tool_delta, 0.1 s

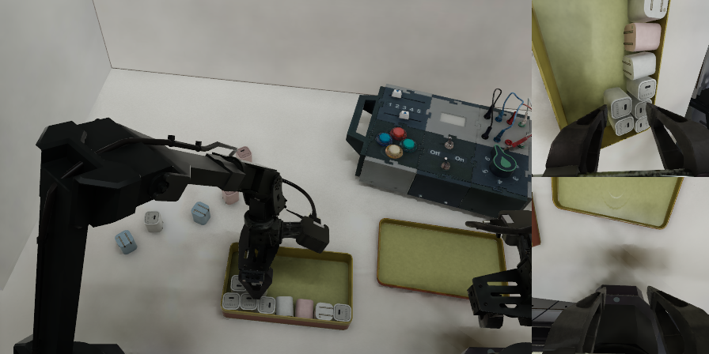R 342 677 215, 0 100 0, 100 0 1, 52. L -17 773 313, -5 92 -40, -11 -40 -91, 49. Camera 820, 0 82 57, 100 0 0

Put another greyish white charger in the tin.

R500500500500500500499 L497508501500500500504
